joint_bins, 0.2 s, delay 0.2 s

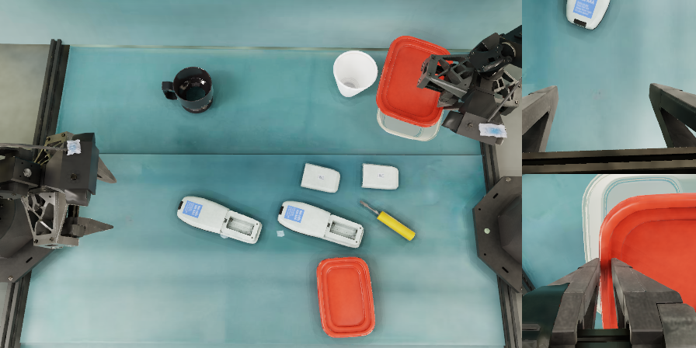R joints -55 -13 45 2 53 -130, 215 -308 90, 5 8 -100, 28 96 9, 8. L joints 2 -44 56 0 50 0, 10 240 157, 2 -46 -89, -100 -4 0, 66. Camera -144 7 835, 29 1 -96, 2 -100 0

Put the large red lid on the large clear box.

127 132 127 128 129 127 0 128 128 128 128 128 128 253
